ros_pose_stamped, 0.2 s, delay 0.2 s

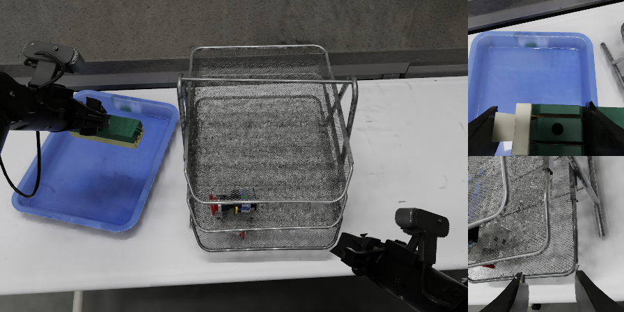R 269 -140 123, 71 40 -58, 2 -84 -55, 36. L 477 287 208, 61 -16 -78, -26 -96 -1, 60. Camera 8 55 735, 58 -2 -82, -4 -100 0
right_pose: {position: {x: 0.2687, y: -0.1401, z: 0.1228}, orientation: {x: -0.882, y: 0.100, z: -0.374, w: 0.268}}
right_gripper: {position: 0.0358}
left_pose: {position: {x: 0.4774, y: 0.2870, z: 0.2081}, orientation: {x: 0.934, y: -0.127, z: 0.332, w: 0.040}}
left_gripper: {position: 0.0601}

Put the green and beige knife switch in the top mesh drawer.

right_pose: {position: {x: 0.2725, y: -0.1371, z: 0.1322}, orientation: {x: -0.875, y: 0.072, z: -0.397, w: 0.268}}
right_gripper: {position: 0.0356}
left_pose: {position: {x: 0.4300, y: 0.2666, z: 0.2323}, orientation: {x: 0.938, y: -0.128, z: 0.320, w: 0.042}}
left_gripper: {position: 0.0198}
